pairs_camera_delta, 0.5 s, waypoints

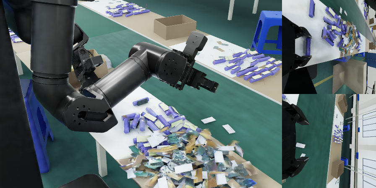R 212 -33 1076, 58 21 79, 70 37 -61, 107. L -141 60 1140, 40 91 -12, -81 29 -51, 66. Camera 655, 0 -86 -51

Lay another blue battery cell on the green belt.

L: position x=+44 y=-40 z=+36 rotation rx=+12.5 ry=+4.9 rz=+10.6 grip=-12
